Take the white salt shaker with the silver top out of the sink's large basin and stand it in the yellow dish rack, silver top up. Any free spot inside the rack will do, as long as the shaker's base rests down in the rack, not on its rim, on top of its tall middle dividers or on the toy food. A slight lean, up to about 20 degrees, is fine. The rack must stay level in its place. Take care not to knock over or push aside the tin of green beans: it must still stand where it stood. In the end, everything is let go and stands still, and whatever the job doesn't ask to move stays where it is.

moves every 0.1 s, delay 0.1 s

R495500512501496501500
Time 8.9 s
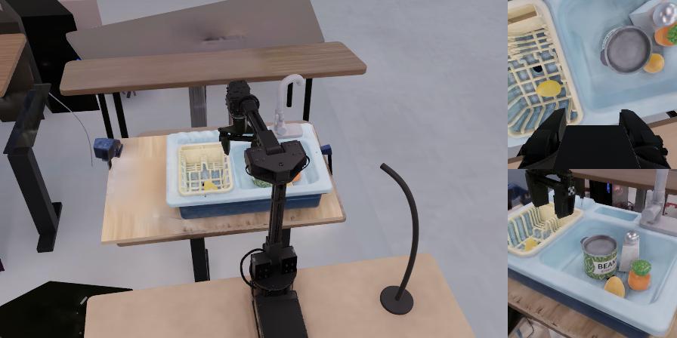C542 R490700485502600493401502512052

R490503524502493500500
R486505536502490500500
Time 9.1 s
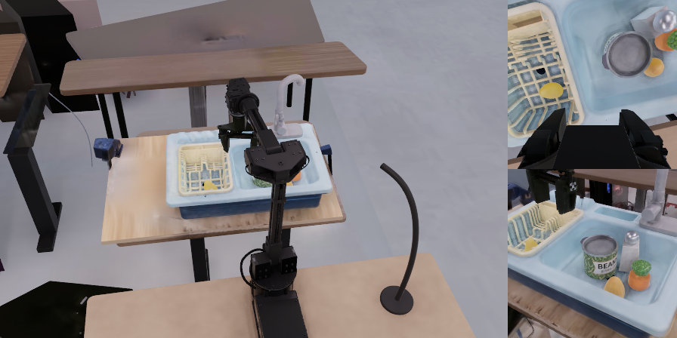C542 R489698489501600497400501508052

R483509542502488500500
R483510539501489500500
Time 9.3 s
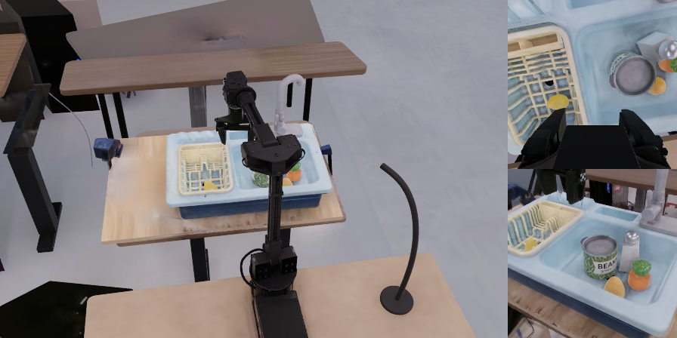C542 R487698498500600500400500501052

R484510533500490500500
R487509526500492500500
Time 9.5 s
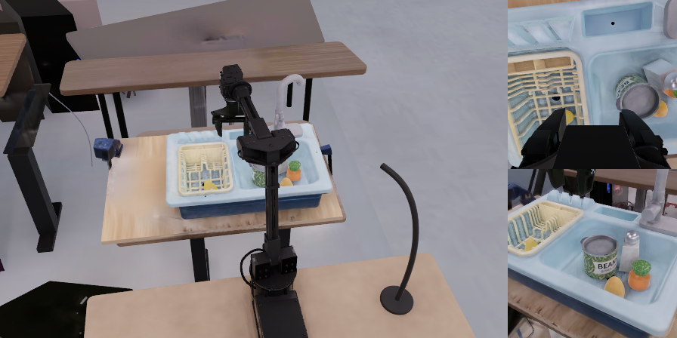C542 R484698505499600502400500494052

R489509520500494500500
R493508510499496500500
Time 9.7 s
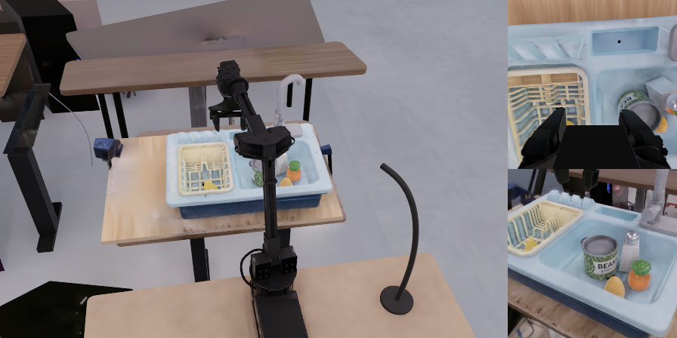C542 R483698509499600504401499490052

R495507503498498499500
R497505500
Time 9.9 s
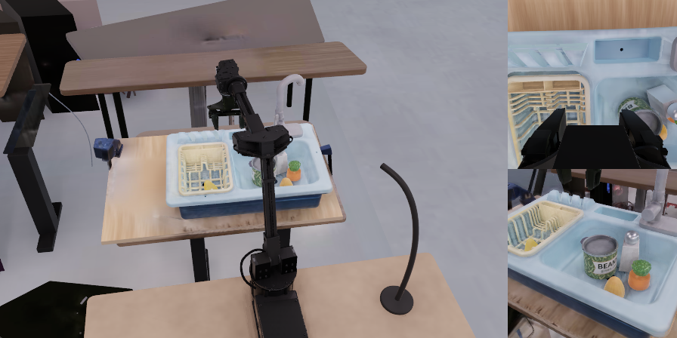C542 R483699510499600503401500489052

R497505499
R497505499
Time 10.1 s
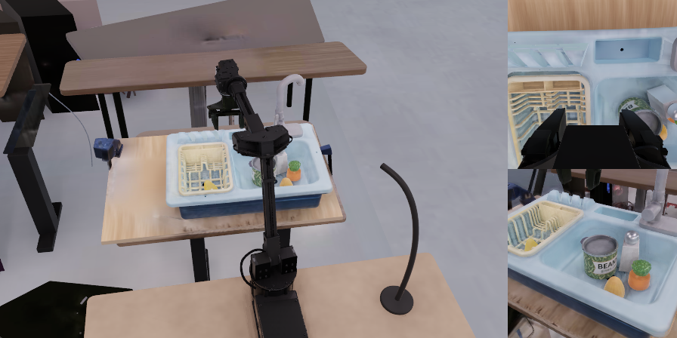C542 R482699510499600503401499489052

R497505499
R497504500
R497504500
R497505499
R497505499
R497505500
R497505499
R497505499
R512507498498494499500
R527509496498489499500
R545511495499486500500
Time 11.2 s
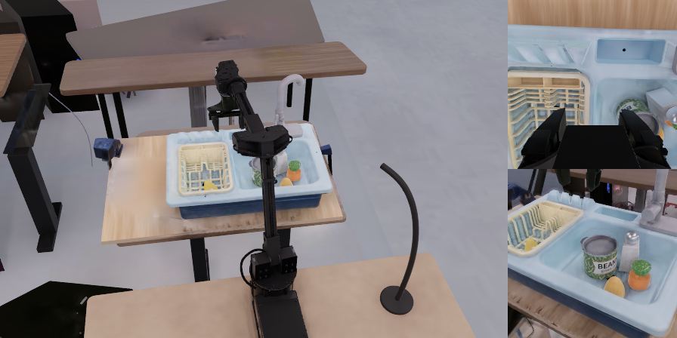C542 R485701509500600501403500477052

R559509496500486500500
R556509497500489500500
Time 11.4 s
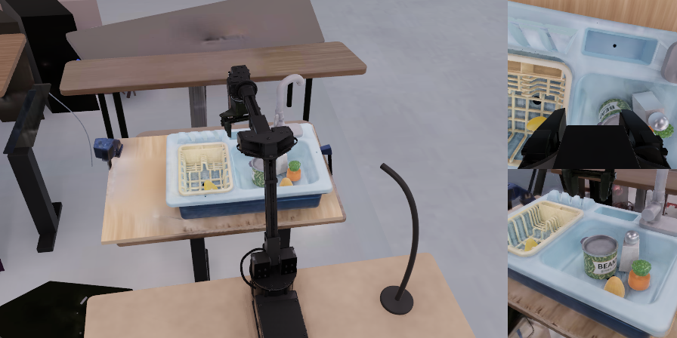C542 R496703508500600501407500464052

R547511498500491500500
R535511498500495500500
